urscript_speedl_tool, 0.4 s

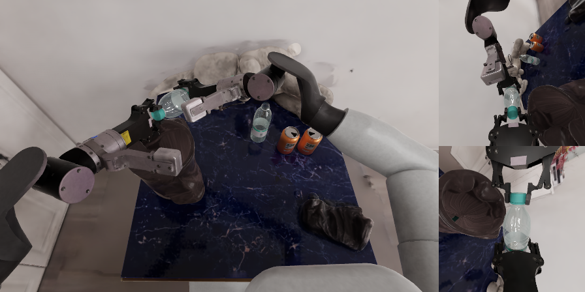R -101 486 457, -81 51 28, -31 -79 53, 62. L -152 440 359, 40 41 82, 3 89 -46, 30. Camera 823, 0 85 53, 100 0 0

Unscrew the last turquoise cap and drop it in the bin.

speedl(in_tool([0.002, -0.001, 0.001, 0.00, 0.01, 0.00]), a=5) # right
rq_move(179) # right
speedl(in_tool([0.000, 0.001, -0.001, 0.01, -0.01, -1.95]), a=5) # left
rq_move(255) # left
